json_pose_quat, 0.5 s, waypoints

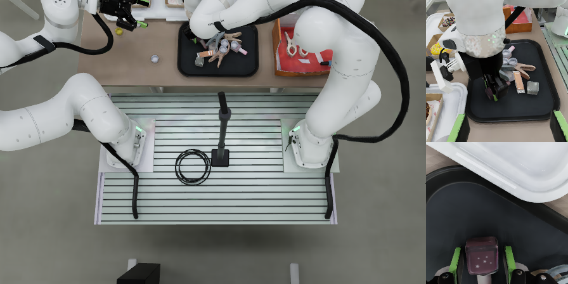R 392 78 17, 0 0 -100, 48 -88 0, 48. L 352 251 216, -2 -90 -44, -100 2 0, 88. Camera -315 8 1108, 22 1 -98, 1 -100 -1
{"right": {"position": [0.392, 0.078, 0.017], "rotation": [0.001, 0.968, 0.249, -0.001], "gripper": 0.048}, "left": {"position": [0.352, 0.251, 0.216], "rotation": [0.377, 0.595, -0.606, 0.371], "gripper": 0.088}}

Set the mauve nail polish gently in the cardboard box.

{"right": {"position": [0.392, 0.078, 0.019], "rotation": [0.000, 0.969, 0.245, -0.001], "gripper": 0.005}, "left": {"position": [0.353, 0.250, 0.216], "rotation": [0.378, 0.594, -0.606, 0.370]}}
